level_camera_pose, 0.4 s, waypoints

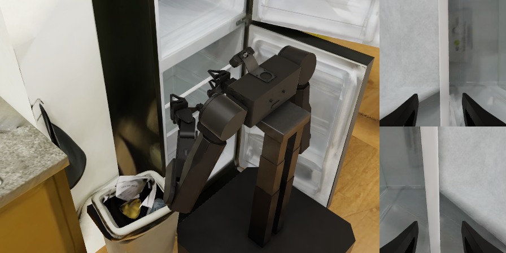R 92 1290 1703, -70 0 71, 0 -100 1, 45. L -72 1289 1531, -39 0 92, -1 100 0, 45. Camera 2010, 0 69 73, 100 0 0
R523822676430500571500400501045 L482822633461500592499600500045

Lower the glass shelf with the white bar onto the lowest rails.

R523822677429500571500400500045 L481822636461500592500600500045
